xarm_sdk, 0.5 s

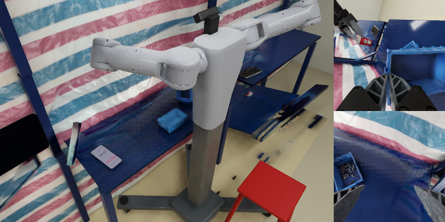R 257 -400 200, 53 23 -82, 39 -92 -1, 82. L 270 -120 208, 2 -82 -58, -38 53 -76, 2. Camera -531 789 968, 55 -53 -64, -70 -71 0
right.set_servo_cartesian([256.9, -399.7, 200.3, -179.6, -35.0, 22.5])
right.set_gripper_position(844)
left.set_servo_cartesian([270.5, -120.1, 208.1, -127.2, -17.4, -166.1])
left.set_gripper_position(21)

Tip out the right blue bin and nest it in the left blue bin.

left.set_servo_cartesian([227.0, -77.7, 185.3, -158.9, -3.2, -169.9])
left.set_gripper_position(0)
